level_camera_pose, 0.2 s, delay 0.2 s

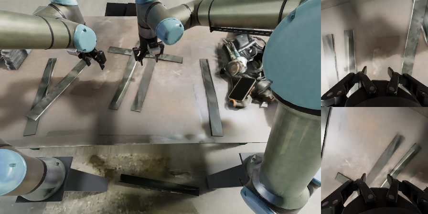R -51 522 562, -5 99 11, -93 -1 -37, 72. L -326 555 564, 0 100 -1, -96 0 27, 73. Camera 655, 1 87 50, 100 -1 0
R487630391495599511407499463072 L419639391500600499404500527073

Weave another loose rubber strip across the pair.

R483634388500600504400500499073 L391632377501600500405501532073
